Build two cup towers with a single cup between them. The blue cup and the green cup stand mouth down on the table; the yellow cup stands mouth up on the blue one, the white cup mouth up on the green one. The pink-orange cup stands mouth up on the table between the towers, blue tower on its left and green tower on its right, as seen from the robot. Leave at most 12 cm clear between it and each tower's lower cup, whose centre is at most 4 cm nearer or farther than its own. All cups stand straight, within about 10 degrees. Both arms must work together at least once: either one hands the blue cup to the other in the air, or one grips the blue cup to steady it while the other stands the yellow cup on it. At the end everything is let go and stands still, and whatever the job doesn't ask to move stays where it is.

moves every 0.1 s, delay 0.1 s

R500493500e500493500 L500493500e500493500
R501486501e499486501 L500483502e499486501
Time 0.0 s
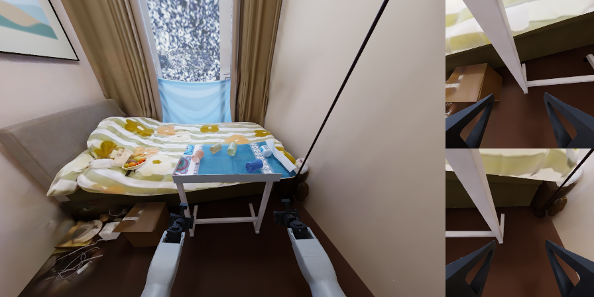C531 R593682368511559580599484498089e581654216 L439688364489563577599517500089e450654213 E500531

R501480501e499480501 L500476502e499480501
R501479500e499478500 L500475501e499478501
R501478500e500477500 L500474501e499477501
R500478500e500477500 L500474502e499477501
R501477500e500477500 L500474502e499477501
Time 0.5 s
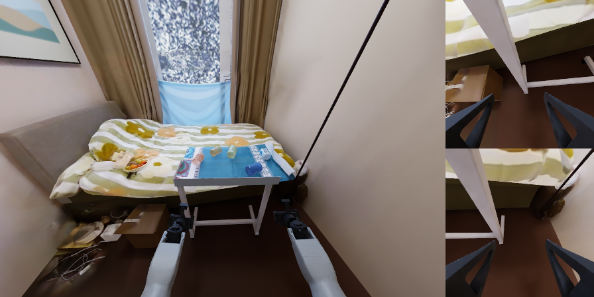C531 R592684365512559580599484497090e578657214 L438691362490563577599517499089e448657212 E500531

R501477500e500477500 L500475502e499477501
R500478500e500477500 L499475501e499477501
R500478500e500477500 L499474501e499477501
R501477500e500477500 L500474502e499477501
R501477500e500477500 L500475502e499477501
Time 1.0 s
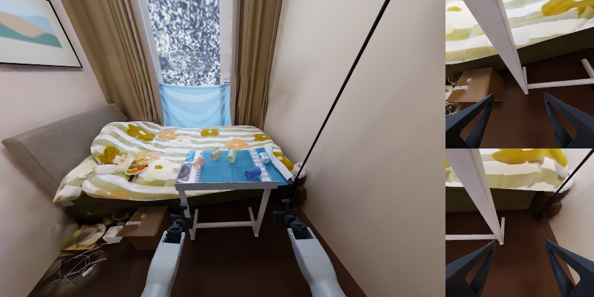C531 R592684364512559580599484497090e579656212 L439690361490563577599517499089e449656210 E500531

R500478500e499477500 L500475502e499477501
R500478500e499477500 L500474501e499477501
R501478500e500477500 L499474501e499477501
R501477500e500477500 L500475502e499477501
R500477500e500477500 L500475502e499477501
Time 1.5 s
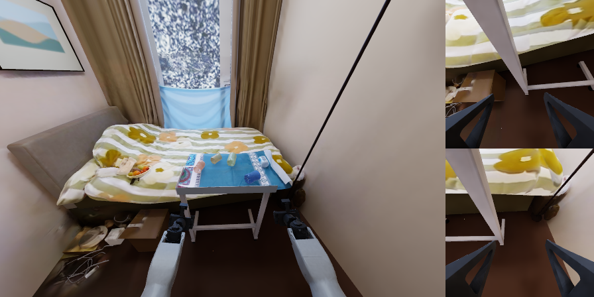C531 R596686362512559579599484497090e583658210 L443692359490563577599517498089e452658209 E500531

R500477500e500477500 L500474502e499477501
R501478500e500477500 L500474501e499477501
R501478500e500478500 L499475501e499477501
R501477500e500478500 L499476501e499477501
R501477500e500477500 L500475501e499477501
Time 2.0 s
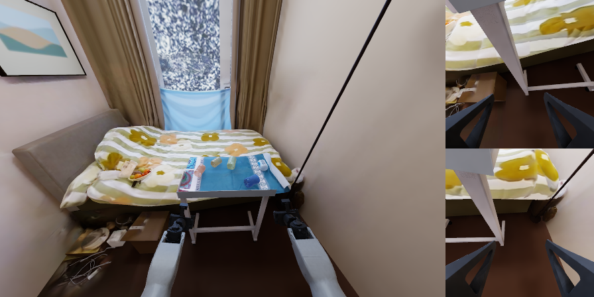C531 R593684365512559580599484498090e581656213 L440690361490563577599517499089e450656211 E500531

R501478500e500477500 L500475501e500477501
R500478500e500477500 L500475501e500477501
R500477500e500477500 L500475501e499477501
R501477500e500477500 L500475501e499477501
R501478500e500477500 L500475501e499477501
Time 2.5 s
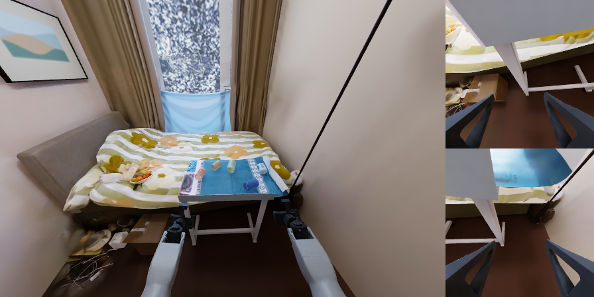C532 R592685364511559580599484498090e580658212 L439692359489563577599517500089e450658209 E500531

R500478500e499477500 L500475502e499477501
R500477500e499477500 L499475501e499477501
R500477500e500477500 L500476501e500477500
R501478500e500477500 L500476501e500477500
R501478500e500478500 L500476501e500478501
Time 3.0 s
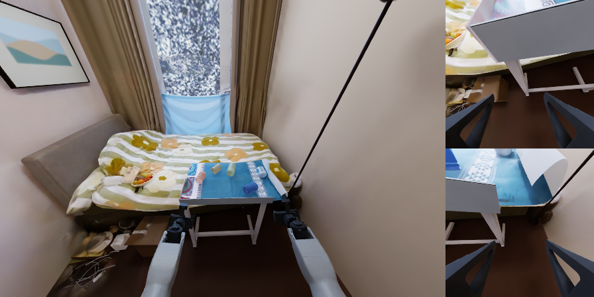C531 R589686364512559580599484497090e576658212 L436692361490563577599517499089e445658211 E500531

R501477500e500478500 L500476501e499478500
R501477500e500477500 L500477500e499477500
R500478500e500477500 L499476500e500477500
R500478500e500477500 L499476501e500477500
R501477500e500477500 L500476501e500477501
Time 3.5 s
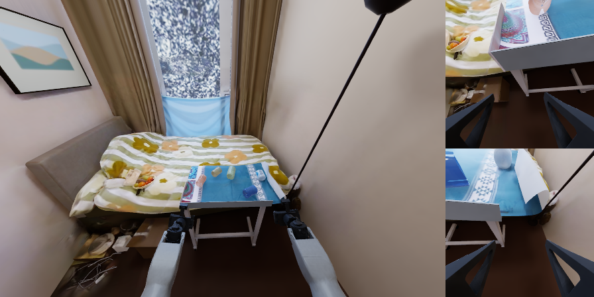C532 R595687364512559580599484497090e582659213 L442693361490563577599517499089e452659211 E500531

R500477500e500477500 L500476501e499477500
R500478500e500477500 L500476501e499477500
R501478500e499477500 L500476501e500477500
R501477500e499477500 L500476500e500477500
R500477500e500477500 L500476500e500477500
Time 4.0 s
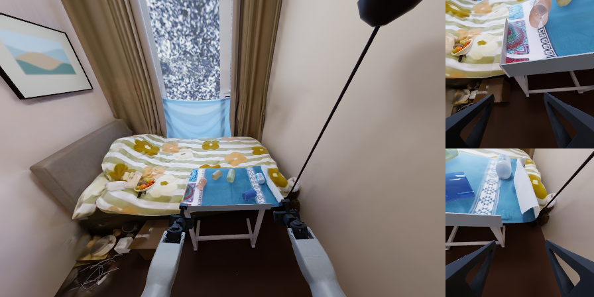C531 R592682365512559580599484497090e579654214 L438688362490563577599517499089e448654212 E500531

R500478500e500477500 L500476500e499477500
R501478500e500477500 L499476501e499477501
R501478500e500477500 L500476501e500477501
R501477500e500478500 L500476501e500478501
R501477500e500478500 L500476501e500478500
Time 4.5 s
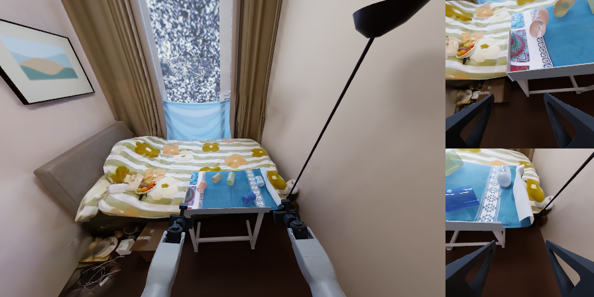C532 R590685364512559580599484498090e578658213 L437691361490563577599517499089e448658210 E500531

R500478500e500477500 L500476501e499477500
R500478500e500477500 L500476501e499477500
R500477500e500477500 L500476500e500477500
R500477500e500477500 L499476500e500477500
R501477500e500477500 L500476501e500477500
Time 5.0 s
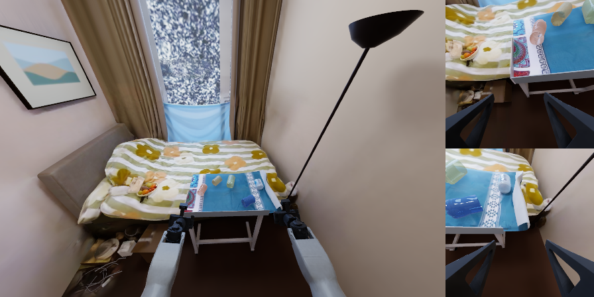C531 R594681367512559580599484497090e581654215 L441687364490563577599517499089e450654214 E500531

R501477500e500477500 L500476501e499477500
R500477500e499477500 L500476501e499477500
R500477500e500477500 L500476500e499477500
R500478500e500477500 L500476500e500477500
R501478500e500477500 L499477501e500477500
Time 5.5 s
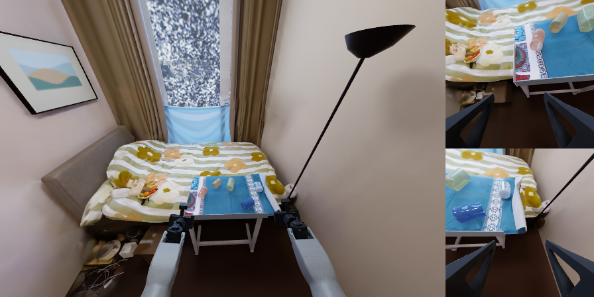C531 R594683367512559580599484497090e581656216 L441690364490563577599517499089e451656213 E500531

R500483500e500483500 L499482501e500483501
R500490500e500490500 L500489501e500490500
R500496500e499496500 L500495500e499496500
R501498500e499497500 L500497500e499497500
Re500498500 L500497500e500497500
